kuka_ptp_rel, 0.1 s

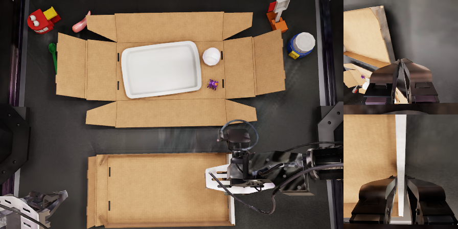R joints 10 12 33 22 46 84, -118 -145 23, -28 -1 -96, 1 -100 1, 8. L joints -60 -17 61 44 47 3, -125 259 76, 18 -53 -83, 13 85 -52, 0. Camera -10 5 717, 12 0 -99, 0 -100 0

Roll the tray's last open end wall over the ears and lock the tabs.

R: PTP_REL {A1 0.07, A2 -0.07, A3 0.01, A4 -0.01, A5 0.03, A6 0.09}
R: GRIP(0.0)
L: PTP_REL {A1 0.30, A2 3.25, A3 0.90, A4 2.81, A5 -2.89, A6 -4.02}
